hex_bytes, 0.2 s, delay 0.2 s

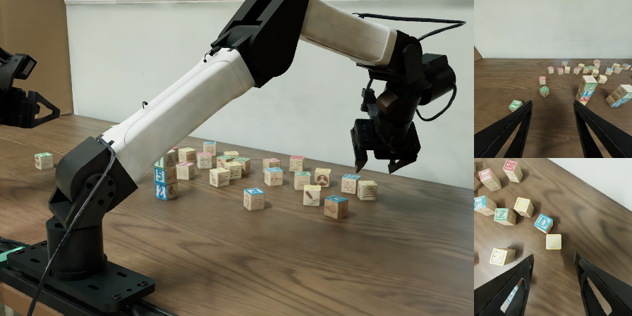R 252 269 975, -4 82 57, 100 3 3, 59. L -367 188 1057, 58 25 77, 80 0 -60, 60. Camera 341, 0 25 97, 100 -1 0

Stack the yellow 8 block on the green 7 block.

83981A8957FA8068017D080080080080080080067F
